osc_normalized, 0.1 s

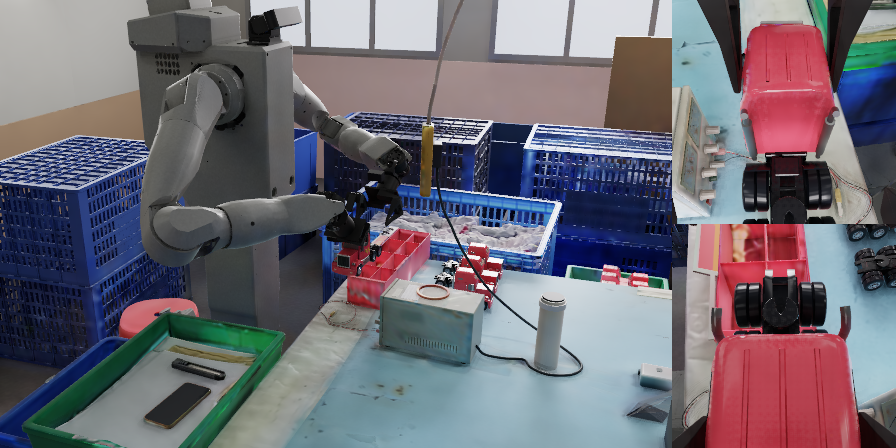R 359 -20 264, 9 74 -67, 99 -13 -1, 62. L 377 77 295, -11 -81 -57, -99 13 0, 88. Camera 923 -1714 962, -32 88 -34, 94 34 0

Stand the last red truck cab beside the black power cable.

[0.000, 0.000, 0.000, 0.000, 0.000, 0.000, 0.54, -0.004, -0.014, -0.002, 0.000, 0.000, 0.000, -1.00]
